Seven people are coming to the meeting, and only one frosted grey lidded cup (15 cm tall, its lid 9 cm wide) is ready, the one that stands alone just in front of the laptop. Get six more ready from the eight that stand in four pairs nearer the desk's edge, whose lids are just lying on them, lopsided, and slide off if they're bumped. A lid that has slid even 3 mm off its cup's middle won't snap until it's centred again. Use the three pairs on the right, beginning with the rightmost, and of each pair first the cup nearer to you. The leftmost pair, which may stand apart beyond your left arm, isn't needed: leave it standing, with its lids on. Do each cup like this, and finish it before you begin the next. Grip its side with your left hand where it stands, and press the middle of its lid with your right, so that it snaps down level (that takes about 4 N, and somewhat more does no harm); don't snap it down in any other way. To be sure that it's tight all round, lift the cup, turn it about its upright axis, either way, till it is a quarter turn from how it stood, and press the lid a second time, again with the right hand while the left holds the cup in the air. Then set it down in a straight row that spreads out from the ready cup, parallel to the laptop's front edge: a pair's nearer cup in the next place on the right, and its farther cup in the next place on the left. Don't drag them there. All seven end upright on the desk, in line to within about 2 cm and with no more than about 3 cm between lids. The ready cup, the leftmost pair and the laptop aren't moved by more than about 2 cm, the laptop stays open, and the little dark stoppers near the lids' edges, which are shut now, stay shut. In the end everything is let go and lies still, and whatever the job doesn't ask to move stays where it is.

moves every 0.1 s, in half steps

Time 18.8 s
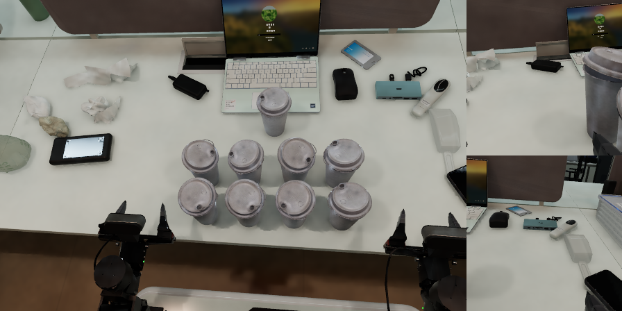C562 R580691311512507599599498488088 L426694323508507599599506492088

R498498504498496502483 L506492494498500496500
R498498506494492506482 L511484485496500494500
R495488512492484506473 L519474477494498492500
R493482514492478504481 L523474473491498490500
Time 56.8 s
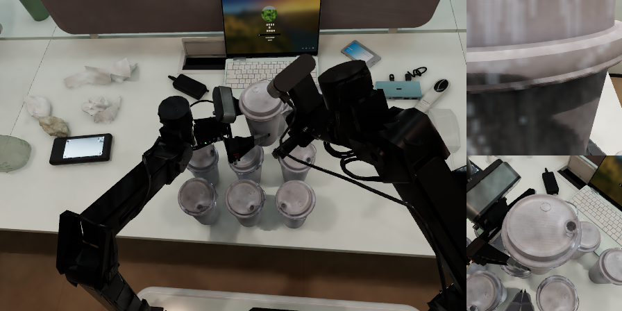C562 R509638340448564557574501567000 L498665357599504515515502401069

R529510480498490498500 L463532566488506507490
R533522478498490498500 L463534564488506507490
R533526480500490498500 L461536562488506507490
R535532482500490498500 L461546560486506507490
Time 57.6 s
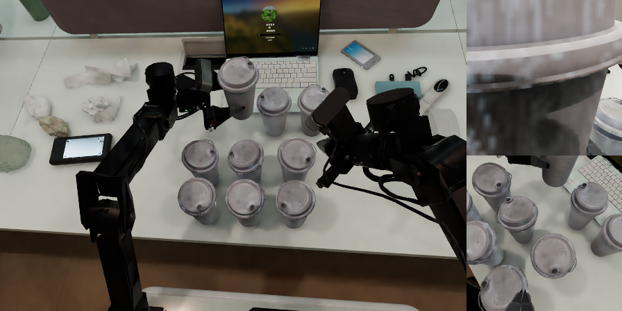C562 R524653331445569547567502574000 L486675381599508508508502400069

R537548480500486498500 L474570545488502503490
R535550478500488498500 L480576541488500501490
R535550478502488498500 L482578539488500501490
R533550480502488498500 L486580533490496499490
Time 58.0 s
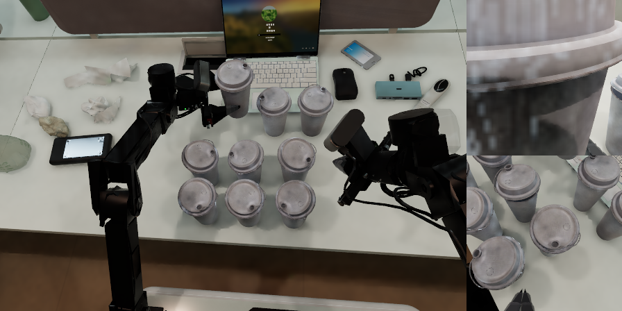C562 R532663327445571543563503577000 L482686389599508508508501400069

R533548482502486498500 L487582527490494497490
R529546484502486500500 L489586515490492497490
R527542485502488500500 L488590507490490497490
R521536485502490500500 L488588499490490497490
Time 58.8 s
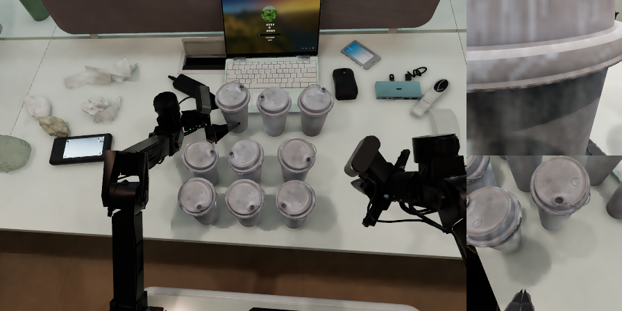C562 R542677322443574537557502582000 L480708391599503514514502401069

R504508496 L496548500488496501490
L496548500486496501490
R494498500 L494540506488494501490
R496498500 L495538510488492501490
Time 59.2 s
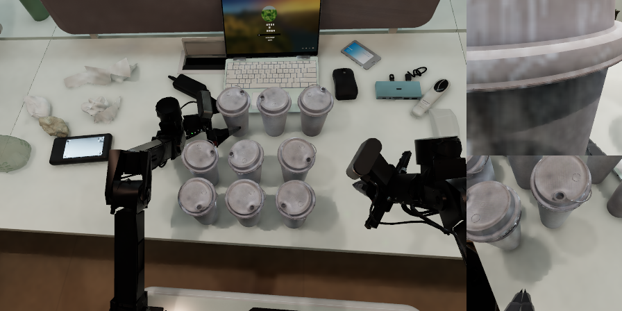C562 R543678321443573537556501583000 L480713391599503515515502401069

R496498500 L494530508488492503490
R496498498 L494522504488494503514
L494518502488496501509
L494516502490496501518
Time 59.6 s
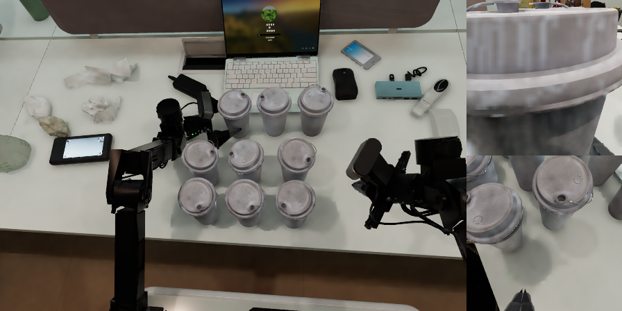C562 R542678321442573537555502583000 L480714391599503516516502401080

L494516500490496501511
L490518499488496501507
L484516497488496501500
L482510499492498500500
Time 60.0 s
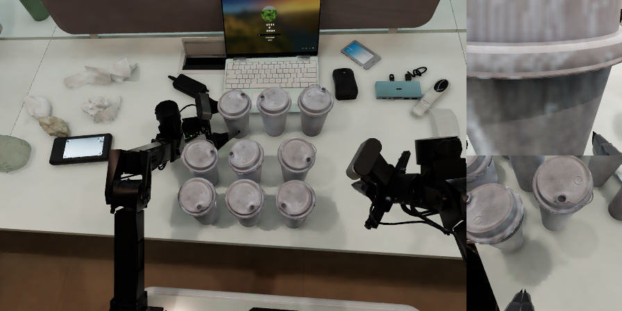C562 R542678321442573537555502583000 L478716391598504518518498402087

L482504497
L488500497
L496500494
L500498496
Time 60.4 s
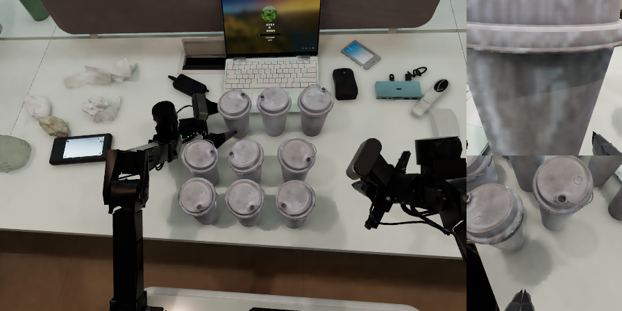C562 R542678321442573537555502583000 L476716391598504518518497402087

L500498496
hold
hold
hold
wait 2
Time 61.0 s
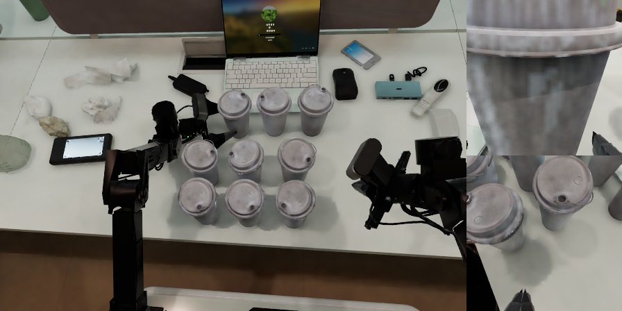C562 R542678321442573537555502583000 L476716391598504518518496402087

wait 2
L478498497
L458498492
L446478497500502502500
L450460503500504504500
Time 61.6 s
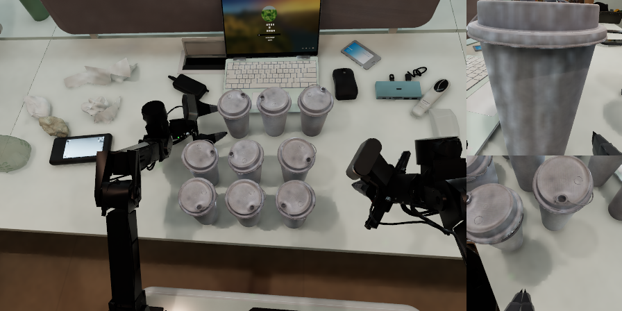C562 R542678321442573537555502583000 L468713391598505517518496402087

L464438504500506504500
L474432503500506504500
L484452501
L492450496
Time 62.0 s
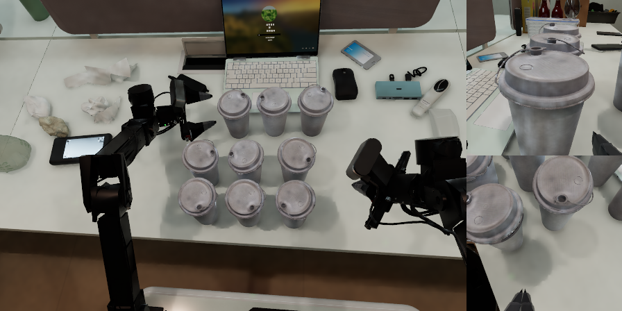C562 R542678321442573537555502583000 L464702392599507515515497401087

L496442494498502504500
L498440496
L503440488500498502500
L509442483496492502500
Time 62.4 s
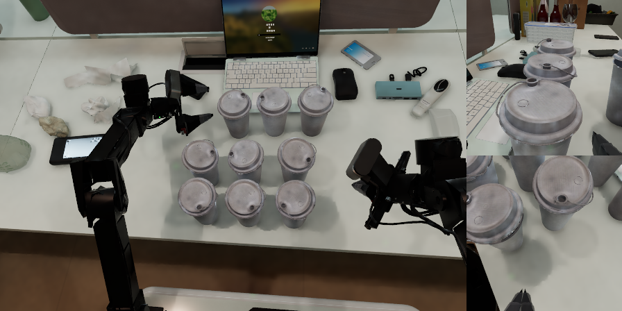C562 R542678321442573537555502583000 L463691390598509515516497401087

L509450489498492502500
L519450483500488502500
L527456473498484502500
L523462481498486500500
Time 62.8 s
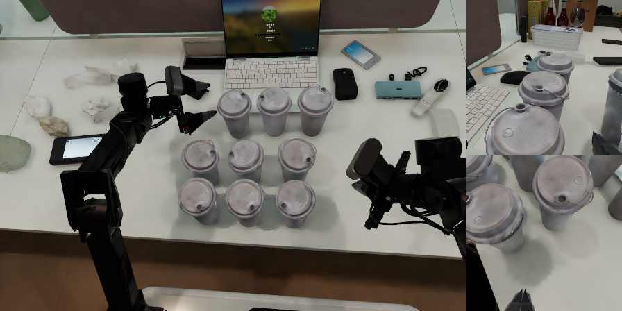C562 R542678321442573537555502583000 L467681385597510522522497403087

L527460477502482500500
L530470468498476500500
L540464460500472500500
L542464456502470498500
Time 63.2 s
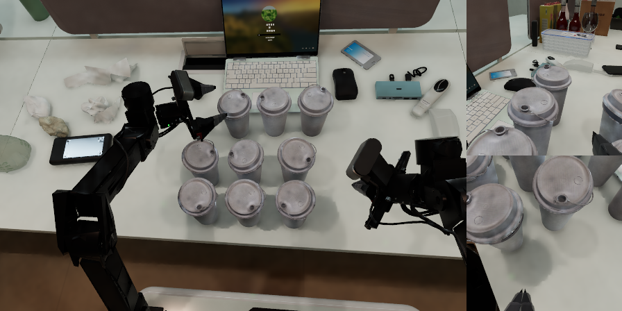C562 R542678321442573537555502583000 L474674377593511535535497406087

L540474456502468498500
L538480454502466498500
L538482452502466498500
L536484452502468498500
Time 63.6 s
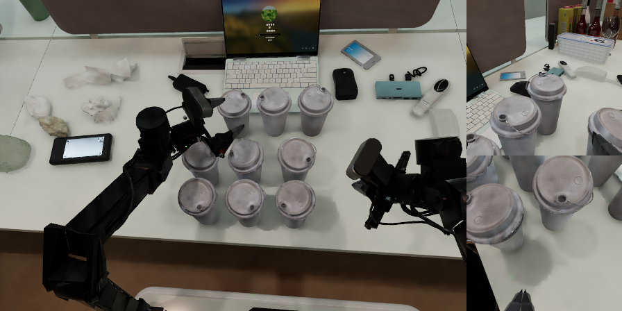C562 R542678321442573537555502583000 L482671365585511551552498414087

L534490452502468498500
L533494450500470498500
L531496448500470498500
L529496448500472498500
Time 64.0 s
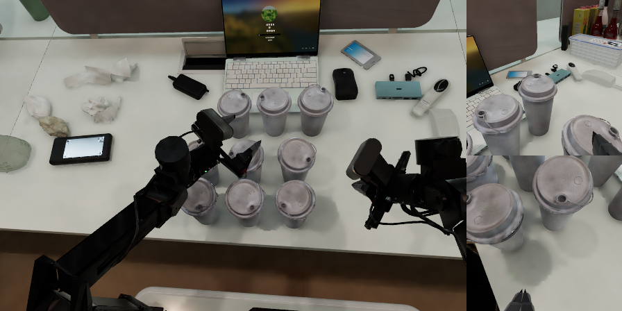C562 R542678321442573537555502583000 L490670353576512564564499424087

L529500448500472498500
L527502448500472498500
L527506446500474500500
L525506447500474500500
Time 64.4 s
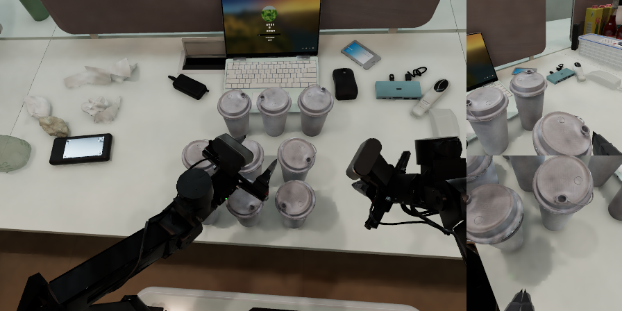C562 R542678321442573537555502583000 L496671340567512574574500433087

L525512445500474500500
L523516445498474500500
L521518447498472498500
L521518447500472498500
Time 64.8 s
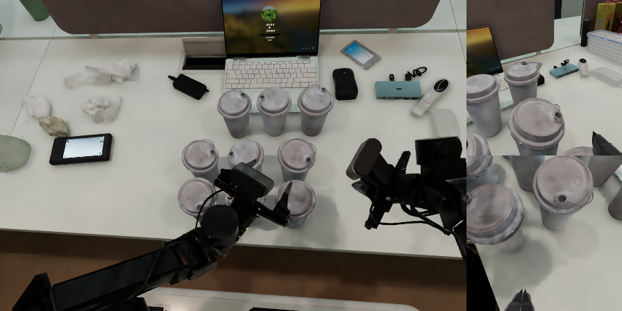C562 R542678321442573537555502583000 L502673328556513582582502443087

L521524447500472498500
L519530447498472498500
L517536449498472498500
L515540451498472498500
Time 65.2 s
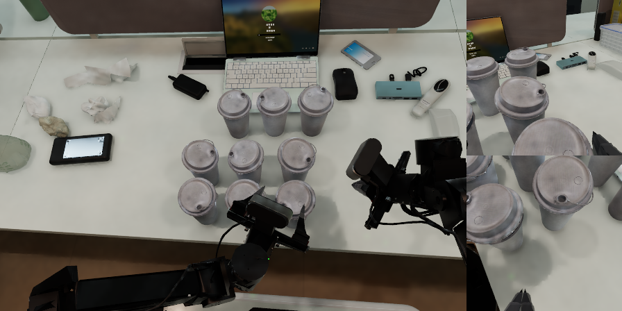C562 R542678321442573537555502583000 L507680316545514588589503455087

L514546455498472496500
L512550459498472496500
L509562472498474496500
L505568482500476496500
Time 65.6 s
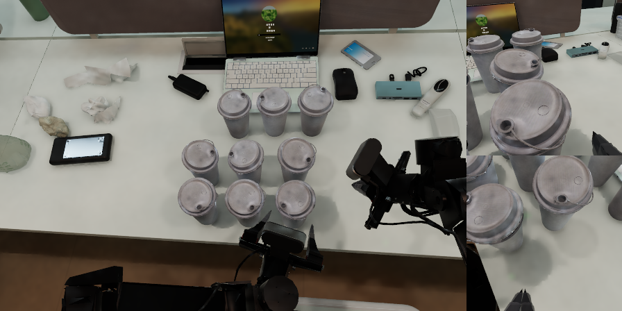C562 R542678321442573537555502583000 L510691308532516593594504467087

L502574496500478496500
L500566506500482494500
L498542506500488494500
L498534508502490494500
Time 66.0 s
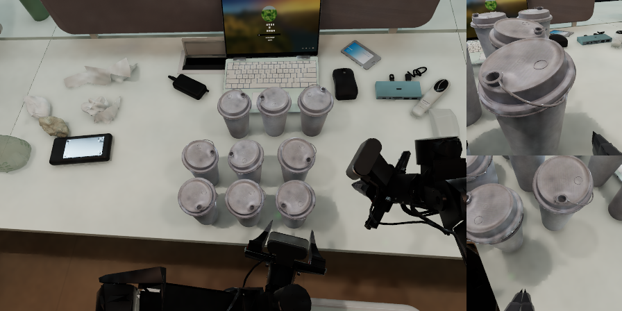C562 R542678321442573537555502583000 L511702308526516595596503474087

L499536510502490496500
L499540512502492498500
L497530510502492498500
L496518506502492498500
